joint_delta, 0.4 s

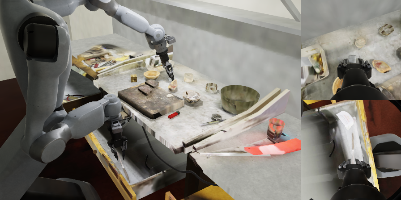R joints -75 89 5 101 84 35 81, 261 -92 -206, 5 -8 -100, -98 17 -7, 25. L joints 145 77 -64 -44 -137 40 0, 734 172 11, 33 -10 -94, -28 -96 0, 59. Camera -150 -1053 683, 45 75 -48, 86 -52 0

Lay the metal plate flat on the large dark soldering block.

R508484487492518516494499 L505501503507501499503499
